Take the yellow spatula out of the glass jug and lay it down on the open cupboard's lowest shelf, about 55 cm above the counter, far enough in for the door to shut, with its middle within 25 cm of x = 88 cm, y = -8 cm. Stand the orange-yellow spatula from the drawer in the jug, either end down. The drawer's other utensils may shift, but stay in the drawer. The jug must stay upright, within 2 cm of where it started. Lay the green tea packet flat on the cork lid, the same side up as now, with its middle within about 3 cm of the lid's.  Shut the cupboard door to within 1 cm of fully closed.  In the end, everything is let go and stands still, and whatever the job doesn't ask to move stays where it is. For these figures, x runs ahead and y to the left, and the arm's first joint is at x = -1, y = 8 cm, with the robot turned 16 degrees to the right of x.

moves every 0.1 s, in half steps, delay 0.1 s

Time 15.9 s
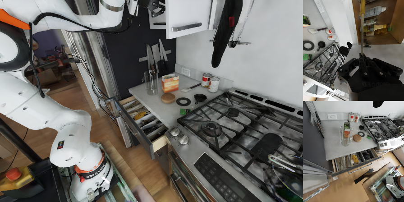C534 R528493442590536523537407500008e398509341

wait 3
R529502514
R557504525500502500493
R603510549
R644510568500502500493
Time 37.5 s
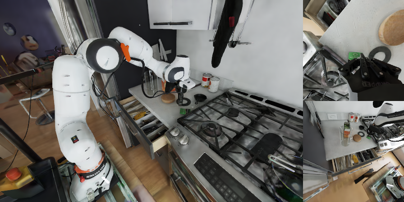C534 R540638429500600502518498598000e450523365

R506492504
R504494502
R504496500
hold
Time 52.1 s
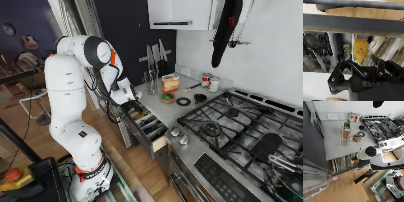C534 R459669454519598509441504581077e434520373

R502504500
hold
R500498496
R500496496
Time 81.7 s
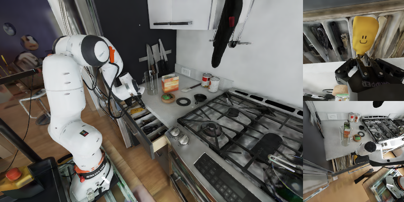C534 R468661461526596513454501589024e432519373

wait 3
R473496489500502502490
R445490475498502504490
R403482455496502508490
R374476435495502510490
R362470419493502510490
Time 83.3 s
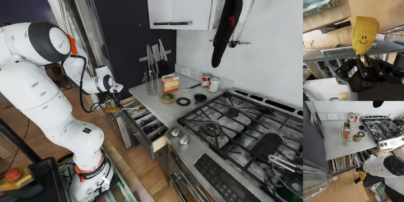C534 R424641443507600505457498590024e411508344

R547322518506532534490
R556330529506536536490
R560336535506538538490
R564340541506540540490
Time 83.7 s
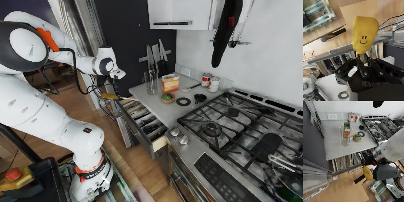C534 R429613444492599510473488596024e407508328

R566342545506540540490
R573346552504544542490
R577350560504546542490
R582366574504550544490
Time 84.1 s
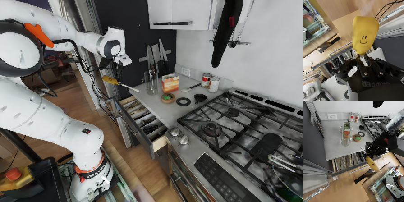C534 R437588449476595520495478597024e409508326

R589382587502550546490
R596406601501550548490
R600424613501550548490
R605440623501552548490
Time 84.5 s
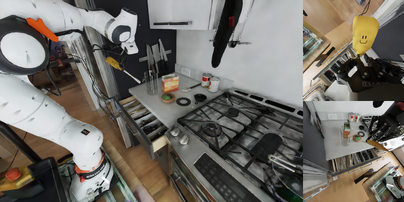C534 R444569457464587533520473594024e412507329

R607452628499552548490
R609458630499550548490
R611460630501550548490
R615464630501550548490
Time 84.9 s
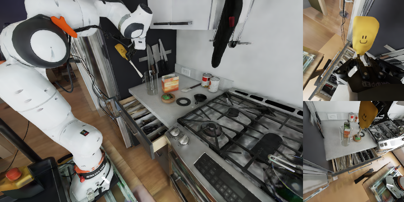C534 R457557475454574549551476583024e420508343

R619466628501550548490
R633482629503550548490
R649498630502550546490
R646518614502544538490
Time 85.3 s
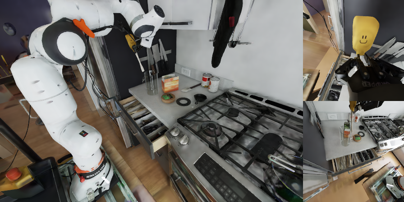C534 R470549491451560563572487568024e428511354

R637532599500538530490
R602534571497526520490
R571526548495518512490
R550520531494512508490
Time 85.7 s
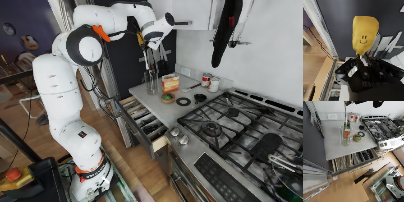C534 R484551501453551572582496557024e435516363

R539514522494510506490
R537516518494508504490
R535520516494508504490
R533524514494506504490
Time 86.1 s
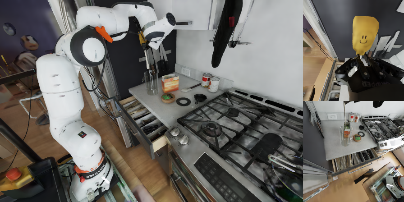C534 R485550503454551573584498555024e437517365

R525520511496504502490
R514512507
R504502504
R498494500
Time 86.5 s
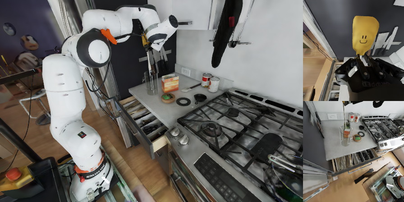C534 R489554505454552573585500553024e439519368

R496492496
R494496494
R494500494
R494502494
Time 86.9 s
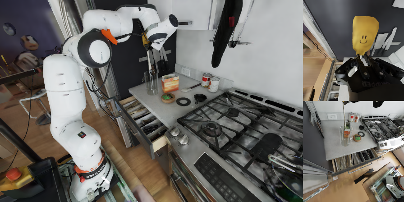C534 R490552506455551573585500553024e439519368

R494502494
R494502494
R494502494
R494502494
R494502494
R494502494
R496502494
R498502494
R498502496
hold
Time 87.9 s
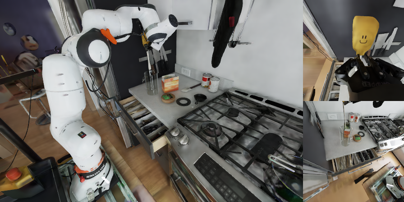C534 R489553505454551573585500553024e439519368

hold
hold
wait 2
R498532498500500498490
R496564494498500498490
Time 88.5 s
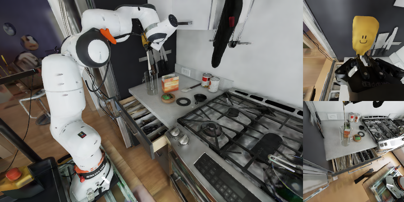C534 R489553505454552572585500553024e439519367

R492616492494500494490
R492652492494502492490
R490676499489502491490
R490684505487502489490
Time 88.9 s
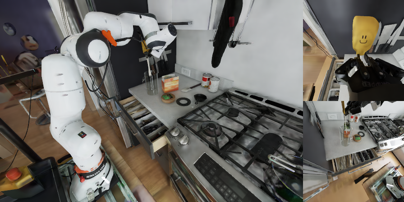C534 R487569503454555570584501554024e438519368

R495664510487502489490
R501644516487502489490
R507610516493502490490
R511584515498502492490
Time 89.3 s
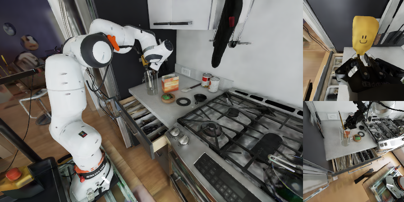C534 R485593503457562566584502554024e438521371

R513550513
R515526511
R513508513502504498514
R513502513504504498505
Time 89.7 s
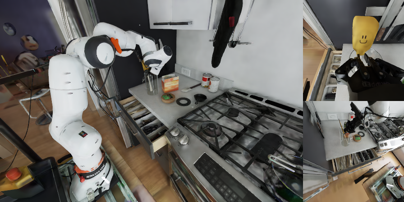C534 R485601503458564564584501554024e439522373

R511502513504504500505
R511502513
R509502514
R507502512
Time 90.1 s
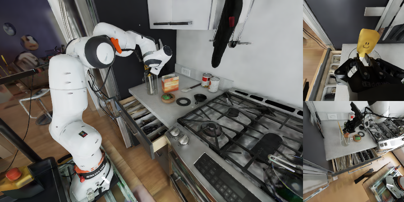C534 R485601503459564565585500553028e439522373

R506504508
R504502506
R504502506
R504498504
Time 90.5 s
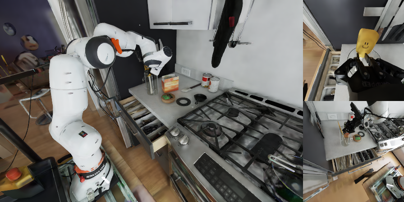C534 R486602504459563566585500552028e439522374

R504496504
R502496502500498500505
R500498502500498500505
hold
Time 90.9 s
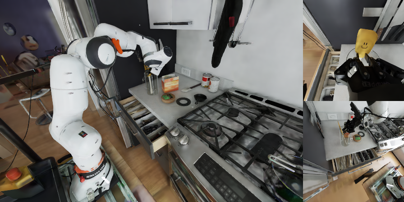C534 R486602504460563566585500552030e440523374

hold
R498502496
R498500496
R498500496
R498500496
R498500496
R498500496
R505482486
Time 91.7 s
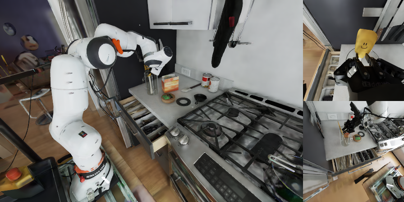C534 R486602505459563566585500553033e440523374

R513462475
R522440461498500500505
R525422449498502500505
R529404434496502500519
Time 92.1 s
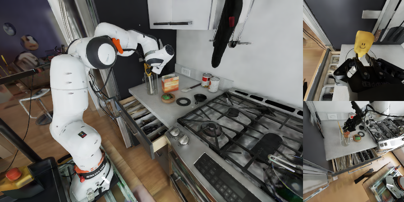C534 R489598503459563566584499554037e440522372

R530394426496502500516
R524404433496504500521
R519420441496504502512
R506452460496504502508
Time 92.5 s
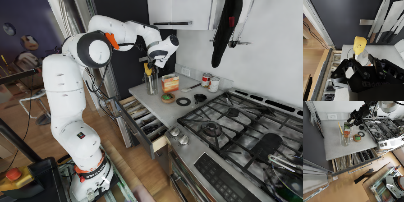C534 R494584494459563566584498554057e439519367

R499478476
R495496486496502502500
R493502490494502502500
R493502490494502502500
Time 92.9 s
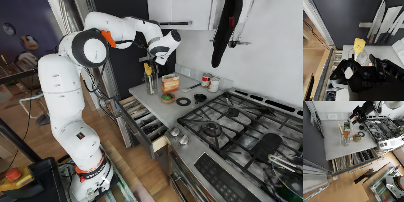C534 R495579492459562567584498554062e439517364

R493502490496504502500
R496500492
R496500492
R494500494
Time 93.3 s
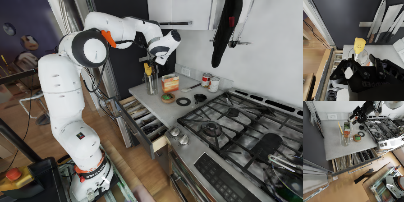C534 R495580491459563566585500553062e438517364

R494498494
R494498496
R498498498
hold
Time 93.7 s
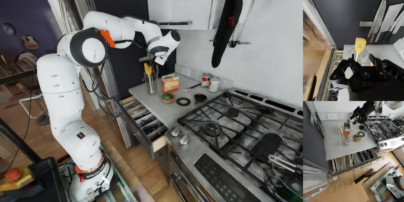C534 R495579490459563566585500553062e438517364

hold
R504502502
R504502504
R504502504
R504502504
R504502504
R502502504
